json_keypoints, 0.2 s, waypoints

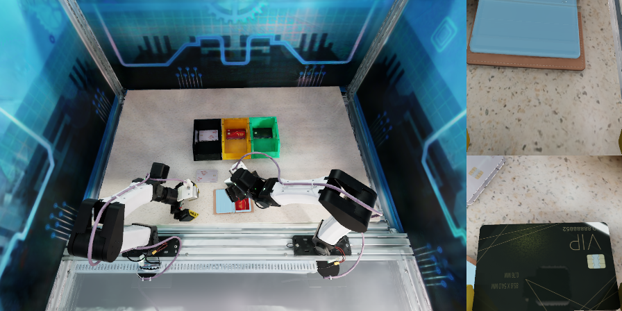R 229 -16 37, 53 33 -78, 55 -84 2, 84. L 152 151 35, -1 -76 -65, -99 -6 9, 88. Camera -166 0 942, 50 1 -86, 0 -100 -1
{"right": {"points": [165.2, -55.6, 130.7, 200.7, 27.5, 36.1, 258.0, -59.5, 38.5]}, "left": {"points": [153.5, 242.8, 112.3, 97.9, 148.0, 39.8, 205.8, 154.4, 29.9]}}

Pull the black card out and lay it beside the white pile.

{"right": {"points": [173.8, -27.7, 128.9, 239.9, 41.9, 41.2, 267.2, -54.4, 42.4]}, "left": {"points": [164.2, 240.2, 127.0, 111.5, 141.1, 57.9, 220.8, 144.4, 56.3]}}
